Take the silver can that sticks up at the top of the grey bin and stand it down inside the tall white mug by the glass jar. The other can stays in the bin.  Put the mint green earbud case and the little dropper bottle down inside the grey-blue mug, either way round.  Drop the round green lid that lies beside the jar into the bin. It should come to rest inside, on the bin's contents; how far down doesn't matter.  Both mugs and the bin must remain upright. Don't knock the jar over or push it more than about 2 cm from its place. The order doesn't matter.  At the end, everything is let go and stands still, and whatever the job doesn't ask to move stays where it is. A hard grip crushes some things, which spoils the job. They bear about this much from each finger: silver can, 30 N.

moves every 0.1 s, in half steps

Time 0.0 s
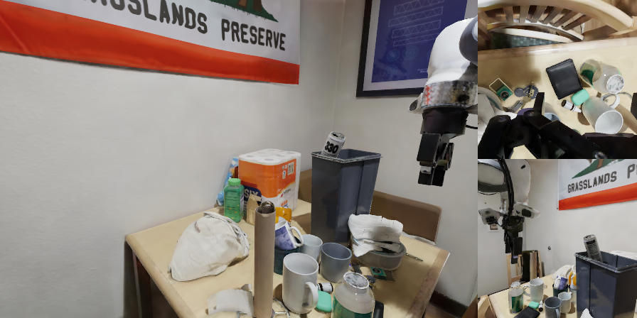C511 R607541367486598483421478443088e679465277

R486520508502488500460
R472540516504474500460
R446576532506452498460
R426604546508436498461
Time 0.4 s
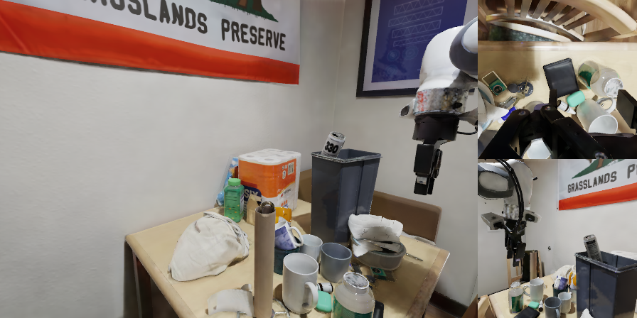C511 R603547369487598483429479433060e677464281

R414626558510426496472
R410636564512420496482
R408636570512416496492
R406632574512414496500
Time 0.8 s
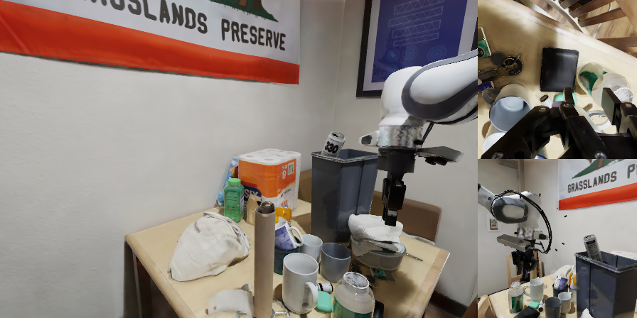C511 R591567375494598484460483410036e664463295

R404628576512412496500
R402626578514412496500
R402628578514412496500
R400630576514412496500
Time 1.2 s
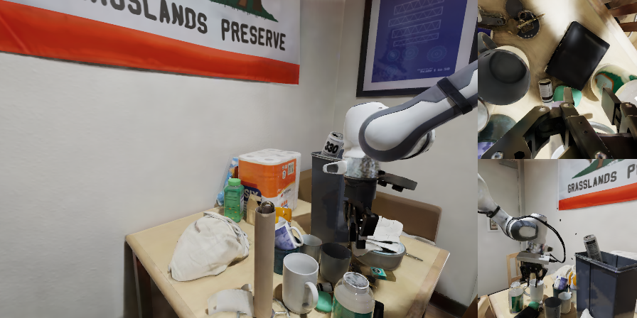C511 R578586383501599488501488401036e647467309

R414628566512426496500
R428626558510440496500
R452606544506462498500
R470586534504478500500
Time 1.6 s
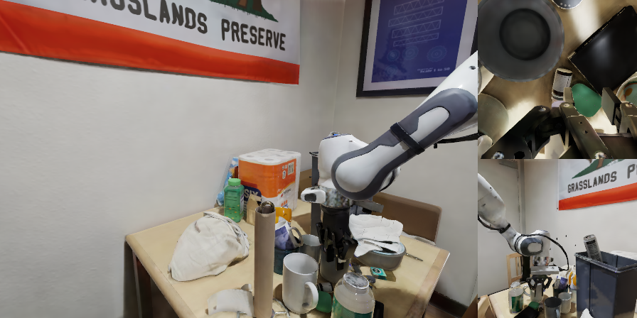C511 R569605388506600492527491404036e634474319

R482550528504488500500
R486520522504492502500
R488498518504494502500
R490490516504496502500
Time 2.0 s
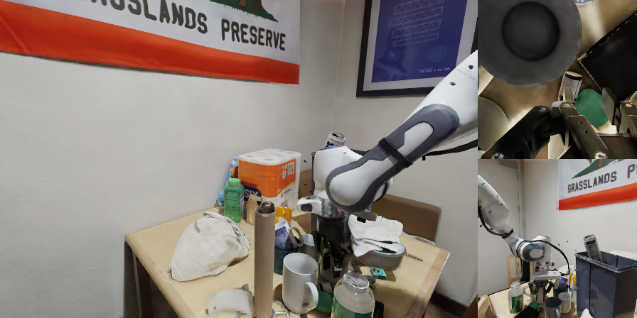C511 R568610389507599492530491405036e630477322

R492490514504496502500
R494492512
R496494510
R498496506
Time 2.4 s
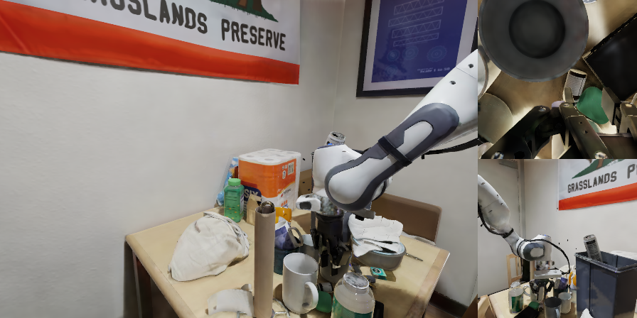C511 R567609391506600494531492405036e630477322

R498498504
hold
hold
hold
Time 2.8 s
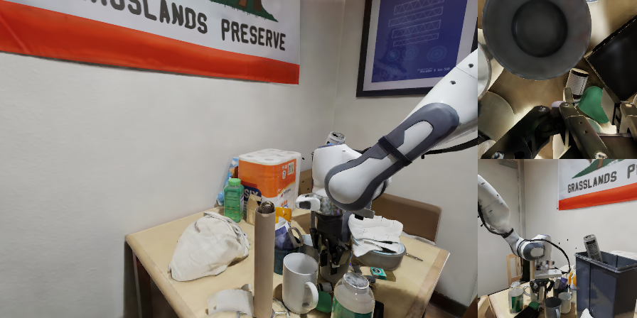C511 R567609391506600494532493405036e630477322

hold
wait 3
R498518502498500500500
R494534506496498500500
R494546506
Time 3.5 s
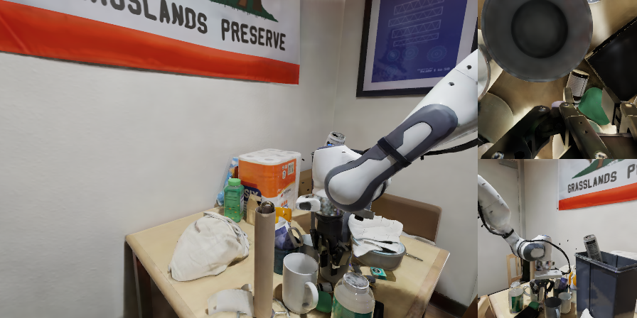C511 R567611391506600494532492406036e629478323

R494554506
R494552504
R494546502
R494538500
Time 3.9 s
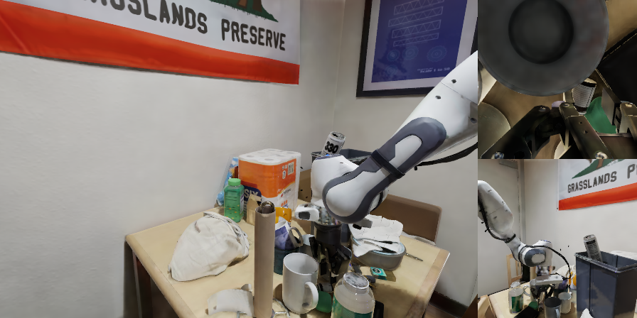C511 R567617392507600494533492406036e627480325

R492534500
R494526502
R494520504
R494518506
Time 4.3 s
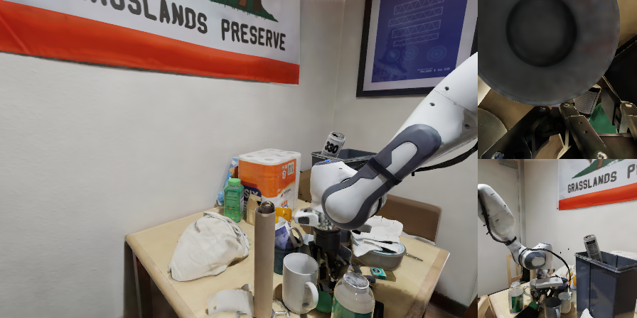C511 R568621392507600494533492406036e626482327

R494520508
R494524506
R496528504
R496526502
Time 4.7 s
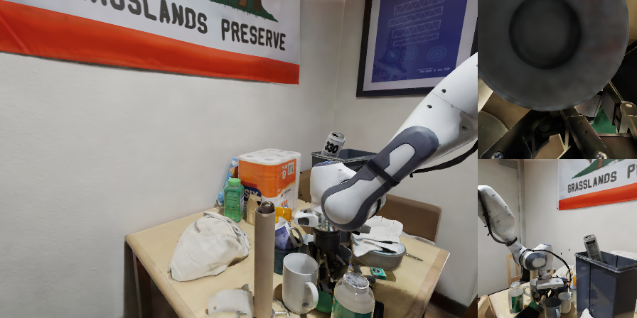C511 R568622393507600494533492406036e625483328

R496526502
R496524502
R496524502
R496524502
R496524502
R496524502
R496524502
R496518506498504500500
R498510510502504500500
R496508514504504498500
R496506518508504498500
R496506522510504496500
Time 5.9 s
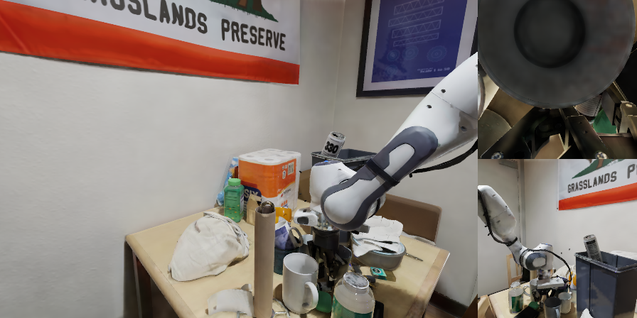C511 R567621394506600495534493406036e625483328

R496506526510506494500
R496508524508506494500
R494508526506506496500
R496510520504506496500
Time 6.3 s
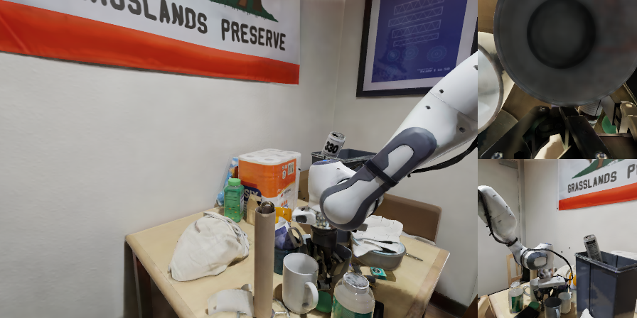C511 R566621397507600498533496406036e625483328

R498510516504506496500
R500510510502504496500
R502510506502504496500
R502498504502504496500
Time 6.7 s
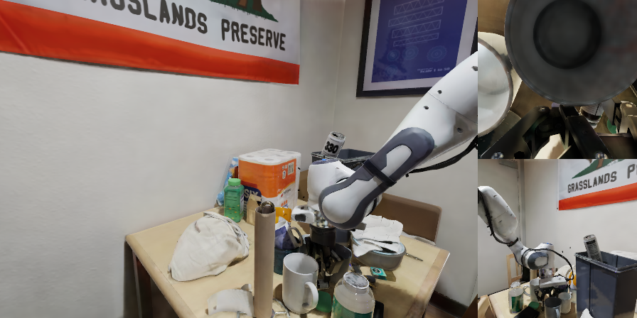C511 R566621398507600498533496406036e624484328

R502484504502504496500
R502482502502504496500
R502482498
R506486486498508498500
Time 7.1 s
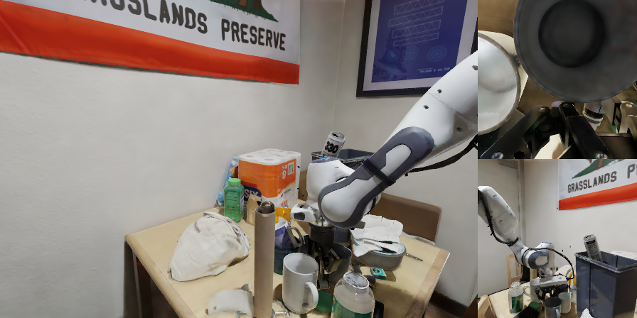C511 R565620399507600500533497406036e624484328

R510488474498510500500
R512488466496512502500
R514488456496514504500
R510486460496512506500
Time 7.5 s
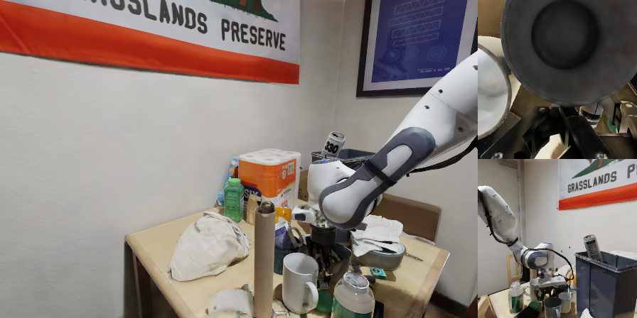C511 R566620397507600499530497405036e624483328

R508484466498510506500
R504484472498508504500
R504486476498506504500
R502486478498506504500
